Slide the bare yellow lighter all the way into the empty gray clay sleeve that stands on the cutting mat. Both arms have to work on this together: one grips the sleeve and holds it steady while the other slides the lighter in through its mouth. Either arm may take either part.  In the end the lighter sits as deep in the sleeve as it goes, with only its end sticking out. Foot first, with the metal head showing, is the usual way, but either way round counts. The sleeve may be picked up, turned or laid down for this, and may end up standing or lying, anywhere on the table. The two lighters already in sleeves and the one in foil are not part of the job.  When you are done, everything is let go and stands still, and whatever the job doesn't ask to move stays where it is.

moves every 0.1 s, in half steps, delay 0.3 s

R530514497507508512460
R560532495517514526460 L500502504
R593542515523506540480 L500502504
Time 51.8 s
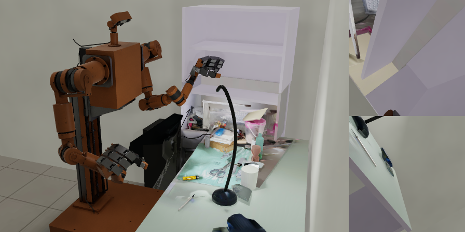C521 R464691595588537469533501595114e380688627 L567633779588536469522527594121e458681783

R613546533527500550472 L500500504
R616534559521486550500 L500500504
R610518576516472545500
R601504590510462540500
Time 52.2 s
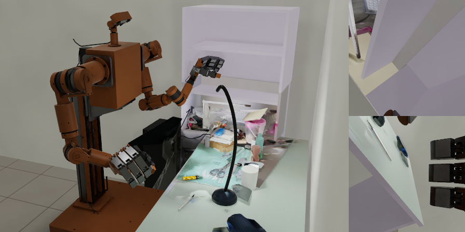C521 R479698596574560469540498592047e383689631 L567633779588536469522527594121e458681783

R595494598504456537500
R589486602498452532500
R583480605496448527500
R576478606495446524500
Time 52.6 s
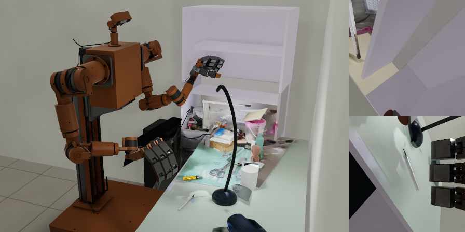C521 R503700612554584489520500598048e384689633 L567633779588536469522527594121e458681783

R572472609492444521500
R566470613491442515500
R565470617491440514500
R557472618490440511500
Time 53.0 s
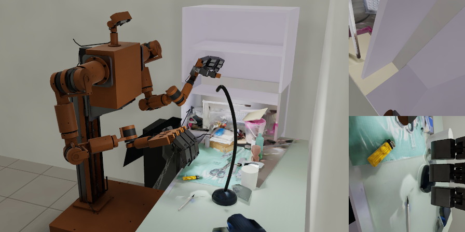C521 R521695634537593503481504598048e385689628 L567633779588536469522527594121e458681783

R552472620490438506500
R548476620489438504500
R544476622490438502500
R538486622488438501500
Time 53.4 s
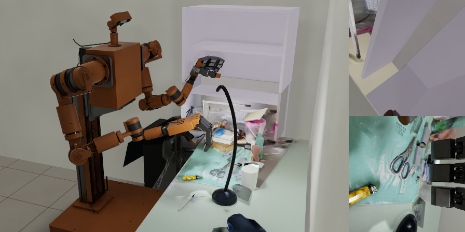C521 R534689655526596509446507584048e392689622 L567633779588536469522527594121e458681783

R533490622488438501500
R529506622484440501500
R524518624481440502500e614452534
R516530611478450509500
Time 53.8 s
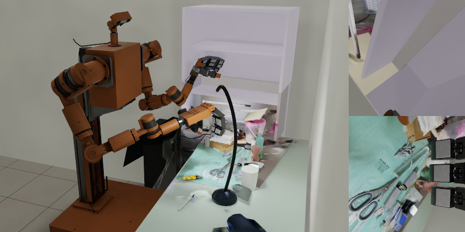C521 R545684683519598510411513544048e415684616 L567633779588536469522527594121e458681783

R511540598473460516500
R510538564474478514500
R504530537479490512500
R501518516489496506500
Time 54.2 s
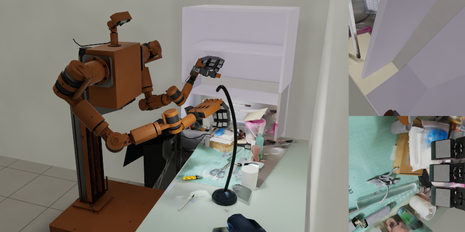C521 R550689708510599501401510505048e438674620 L567633779588536469522527594121e458681783

R498506504
R496504503
R496504503
R495504502
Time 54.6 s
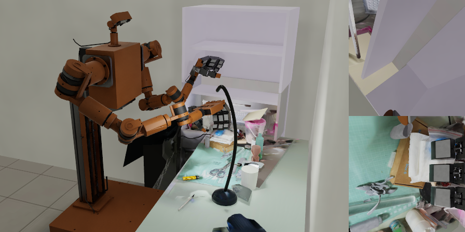C521 R552694715504599490400503496048e449665623 L567633779588536469522527594121e458681783

R495504502
R495504502
R496504500
R497504501
R496504503
R495504502
R495504502
R495504502
R495504502
R495504502
R495504502
R496504503
R496504503
R495504502
R495504502
R495504502
R495504502
R495504502
R495504502
R495504502
R490512513
R484520524499498502500
R484538521
R486552516499496502500
R486552511
R489546506
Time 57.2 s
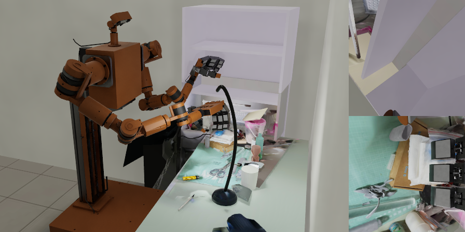C521 R551696717504599489400504496048e448666625 L567633779588536469522527594121e458681783

R490536506
R493524506
R494514504
R494506504
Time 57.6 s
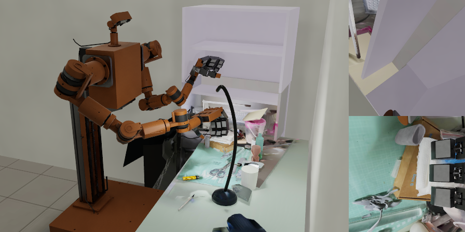C521 R550706718504599488400503495048e446668629 L567633779588536469522527594121e458681783

R495502502
R496502503
R496504503
R495502502
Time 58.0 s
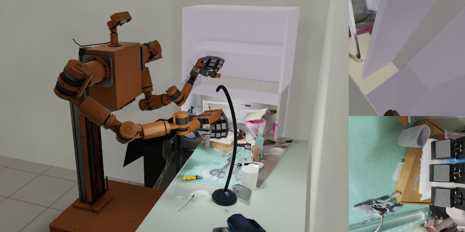C521 R550709718504599489400503495048e446668631 L567633779588536469522527594121e458681783

R495502502
R495504502
R495504502
R496502503
R496502503
R496502503
R497502501
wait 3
R497500501499498502468
R497500501499498502468
hold
hold
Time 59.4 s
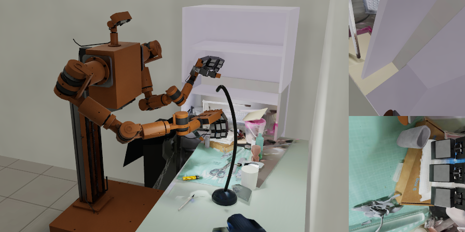C521 R549709719503599489400502495032e446668631 L567633779588536469522527594121e458681783

hold
hold
hold
hold
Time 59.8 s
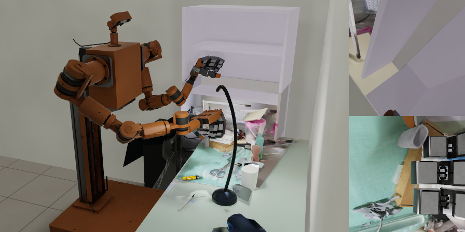C521 R549709719502599489400502494015e446668630 L567633779588536469522527594121e457681784

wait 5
R496478494503498499500 L514504476499514502460
R494454489505496498500 L527508453500528504460
R486440474508490497500 L530518426499542506469e510518544
R476432462510486498500 L529518410499548506462e516522556
R470432455512486499500 L521524399501552507505
R467436453514486498500 L509524396499552506500
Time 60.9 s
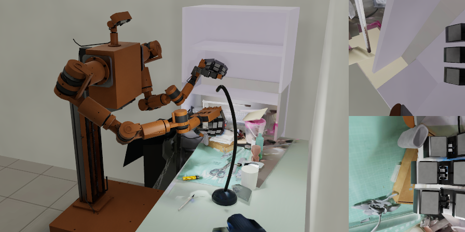C521 R548704718503600491400502492015e446668628 L570633774584537460531528591083e457682785

R463442452514486498500 L497526395499550506500
R462442454513484500500 L487528392499550506500
R460444453513484500500 L473530392501550507500e504510544
R459446452513484500500 L463530394501550507500e506510543
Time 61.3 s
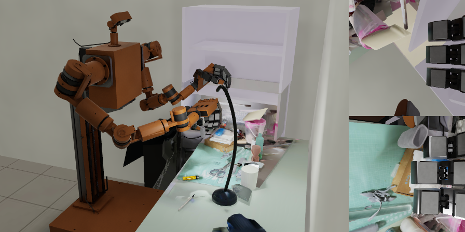C521 R541688708505600502402505481015e445668615 L574639750558540430564531571045e458686795

R459446452513486500500 L452528400499550506500
R459446450514486498500e485502475 L441528404499548506500
R459448450514484498500e488500479 L432528410501546507500
R459450452513484500500 L425528414501546507500
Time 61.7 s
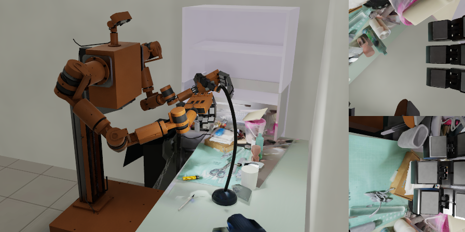C521 R532676698504599512405508470015e442668606 L568644727526542413584535542045e457687803

R459446452513486500500 L418528421499544506500
R459446450513486500500 L412528430499544506500
R464452454512486499500 L405526438499544506500
R468454461510488498500 L403526443499542506500
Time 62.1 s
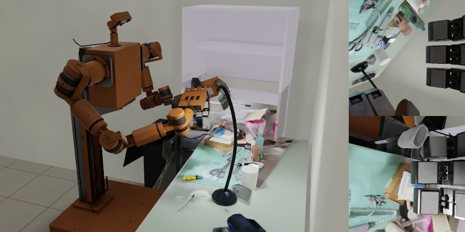C521 R522665688503597523409512460015e440667601 L552650708493543410592539511045e456688810

R475464473507494499500 L407524454500538504500
R483470483 L413520464500534504500
R494484490 L434514476500526504500
R499498497e502504510 L450512485499518502500
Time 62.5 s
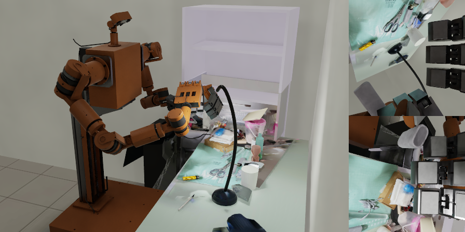C521 R515655679501595531413517453015e438666596 L532656695463541417588543481045e456689817

Re503504512 L475506493500508500500
L496502498
hold
hold
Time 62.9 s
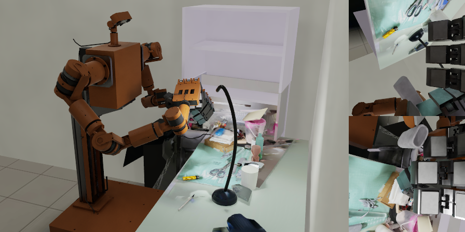C521 R513652677502595532414517453015e437666595 L519659690448540425583545466045e457689821

hold
L500500491
L502500481
L496506476
L489512473501502498500
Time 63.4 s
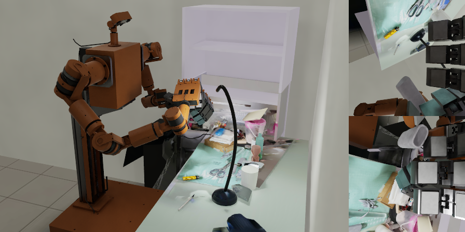C521 R513652677502595532414517453015e437666595 L518659690447540425583545466045e457689821

L486512474
L487512476
L491508482
L493506488
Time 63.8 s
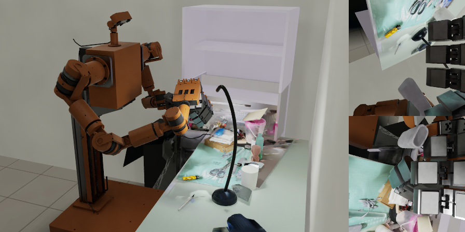C521 R513652677501595532414517453015e437666595 L517661685447541426583545466045e458689818

L496504494
hold
hold
hold
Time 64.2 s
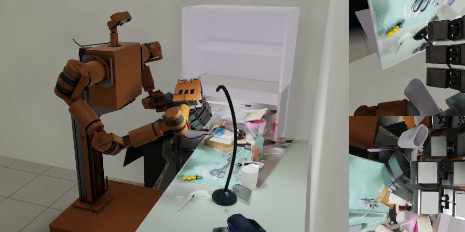C521 R513652677501595532414517453015e437666595 L515663681447541426583545466045e458689816

hold
L500498500502500501473
L500498500502500501473
hold
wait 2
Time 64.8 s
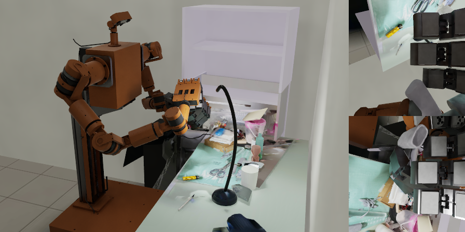C521 R514652677502595532413517453015e437666595 L515663681447542426583544466018e458689815

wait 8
R500500500500498500533
R500500500500498500533
R500500500500500500508
hold
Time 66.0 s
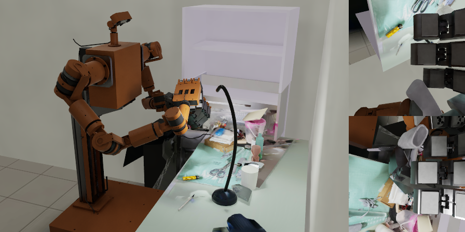C521 R513652677502595532414517453026e437666595 L515663681447542426583545466017e458689815

hold
hold
hold
hold
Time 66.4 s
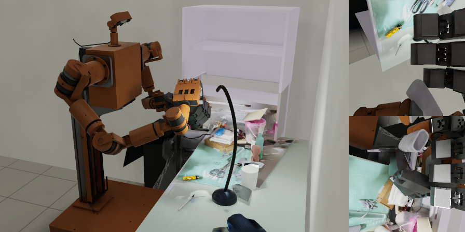C521 R513651677501595532414517452046e438666596 L516662681448542426583545467017e458689815

R501488494
R502476486
R520478472505506503500
R537484460509512504500
R568518455515532511500 L501504503491494505500
R593550453518550517500 L501508507482486509500
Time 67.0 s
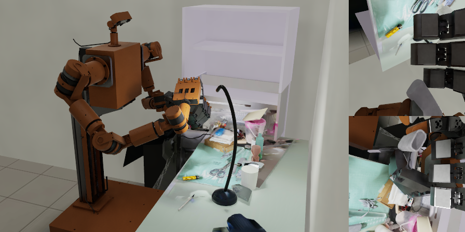C521 R514649675501595533414517453046e438665595 L516662681447542426583545467017e458689815

R583568446514556522500 L505514513480478510500
R567576441509556524500 L507516519475476515500
R550580435502558523500 L510518525473474516500
R535582435501558522500 L512520530473474516500
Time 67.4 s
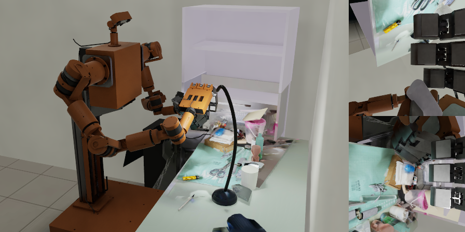C521 R527652667503591541404514474046e434668595 L515663682449534421582546467017e457689815

R521580432497558521500 L516520536474474514500
R510578432492558521500 L519520540474474514500
R498574435491558520500 L519520540474478514500
R490574436489558519500e441488446 L519520540476480513500
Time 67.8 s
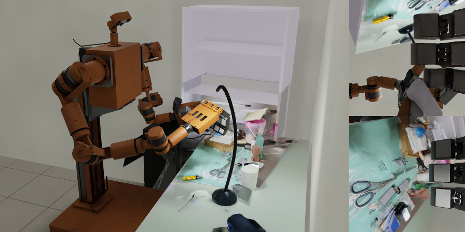C521 R539669654506590543402498518046e416678597 L518666687463510408582550472017e452689809

R482568441486558516500e473470425 L518516533484484510500
R475566444484558515500 L512514526489488506500
R475560449482560514500 L507508514494494504500
R475554464485558513500
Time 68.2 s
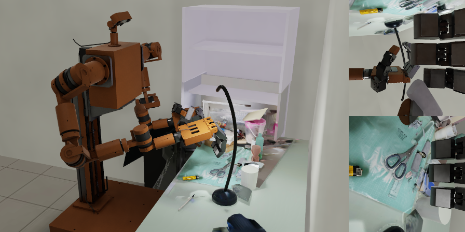C521 R539687638510594532424487563046e400680593 L522671696480487403581553476017e447687803

R473552478486556511500
R473548487482556509500
R479542501481552511500
R485536513482546509500
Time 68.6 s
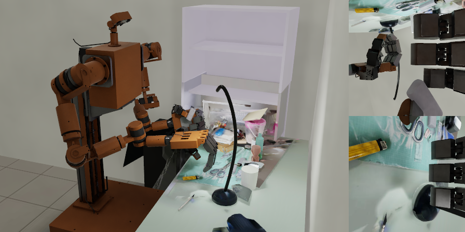C521 R534699627511598514460492591046e399683599 L523673699485483403581555477017e446687802

R495526524486534507500
R505518531488524507500
R506508520494512504500
R504500506
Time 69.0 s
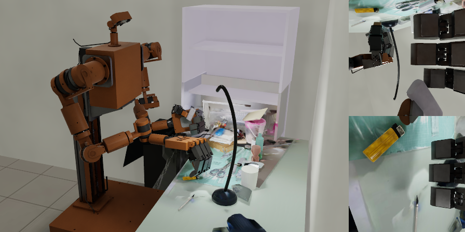C521 R530709627505600497496503600046e406687623 L523673699485483403581555478017e446687802

hold
hold
hold
R492506494500500500492
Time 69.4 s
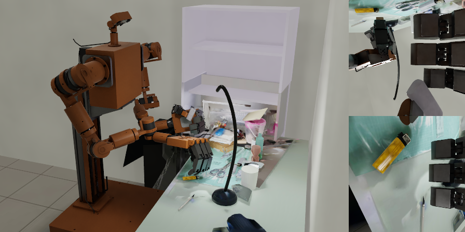C521 R531710631502600493503507600046e411686632 L523673699485483403581555478017e446687802

R485514489500502500492
R488528492
R493534497500504500500
R496528498
R498520499
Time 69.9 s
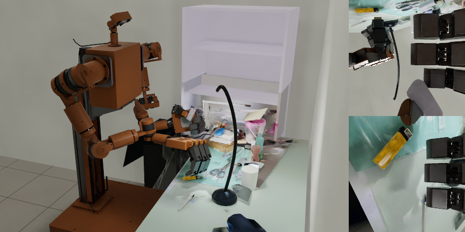C521 R529712629503600493504507600037e410687632 L523673699485483403581555478017e446687802

R500510500
hold
hold
hold
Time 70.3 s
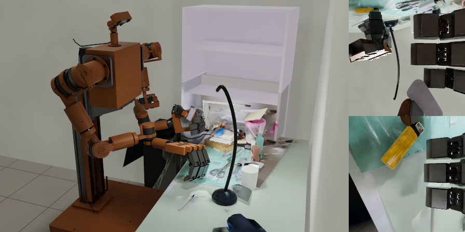C521 R528718629502600493506507600037e410687632 L523673699485483403581555478017e446687802

R501502503503500499500
R501504503
R501504503
R502504501
R502504501500502500500
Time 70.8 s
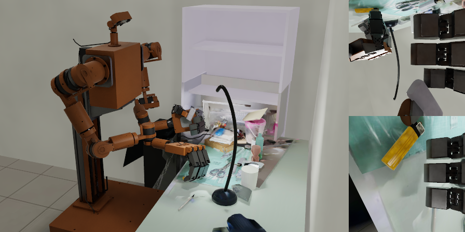C521 R528718629503600493506506600037e410687632 L523673699485483403581555478017e446687802

R499504502
R499504502
R500504500
R500504500
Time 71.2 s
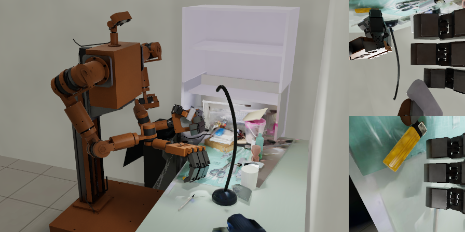C521 R529719629502600494507506600037e411687633 L523673699485483403581555478017e446687802

R500504500
hold
R500504500
R500504500
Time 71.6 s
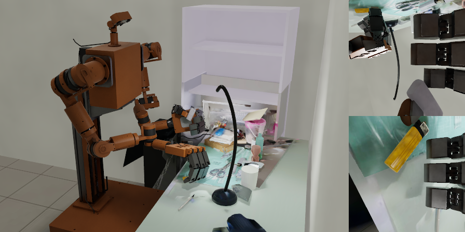C521 R529720629502600494507506600037e411686633 L523673699485483403581555478017e446687802

R500504500
R500506500
R500506500
R500500500
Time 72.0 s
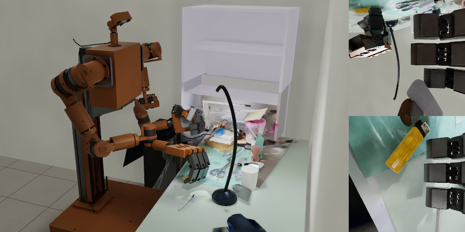C521 R529721629503600494507506600037e411686633 L523673699485483403581555478017e446687802

R500500500
hold
hold
R500504500500500500481
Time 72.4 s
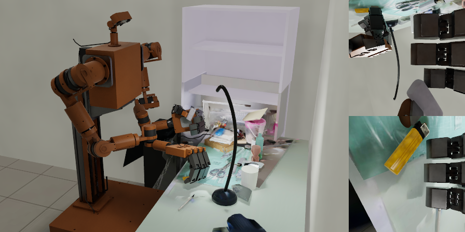C521 R529721630503600494507506600037e411686634 L523673699485483403581555478017e446687802

R500508500500500500481
R500504500
hold
hold
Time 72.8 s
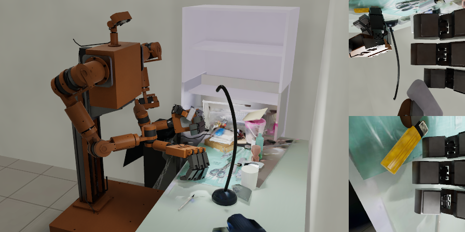C521 R529721630503600494507506600018e411686634 L523673699485483403581555478017e446687802

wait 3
R502474514505496498500
R504446529510490494500
R510428553518480484500
R512420572526474481500
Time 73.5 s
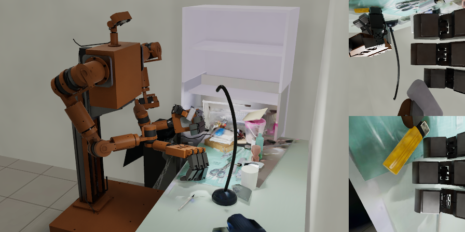C521 R529721630503600494506505600017e411686633 L523673699485483403581555478017e446687802

R511420576529472481500
R512418578530470479500
R512418578527470480500
R512418578527470480500
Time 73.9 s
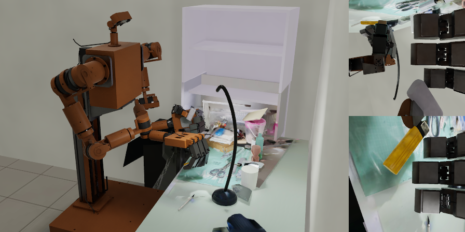C521 R531705642514598511491490599017e407687630 L523673699485483403581555478017e446687802

R510418578529470481500
R508418577527472480500
R508416577528472478500
R508414577527470480500
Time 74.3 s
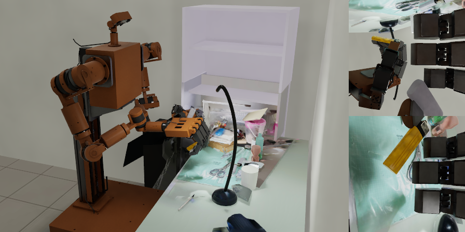C521 R534688660523590536466473590017e404688625 L523673699485483403581555478017e446687802

R508414577527470480500
R506414576527472480500
R505414575527472480500
R504412577528470478500
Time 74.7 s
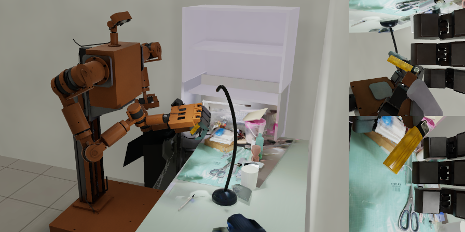C521 R536669677526576560442462573017e407687622 L523673699485483403581555478017e446687802

R501422573525472479500
R500434566522476482500
R499460555511486490500
R497482543504494495500e521494516
